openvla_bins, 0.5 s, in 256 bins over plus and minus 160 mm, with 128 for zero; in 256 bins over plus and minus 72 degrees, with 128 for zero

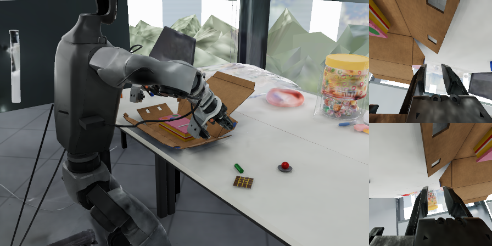R 120 4 1082, 51 46 73, -56 -47 68, 29. L -77 -101 1345, 65 53 55, -58 -13 81, 29. Camera 479, -1 -93 -37

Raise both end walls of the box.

117 148 101 144 94 170 89 93 135 132 74 143 136 90
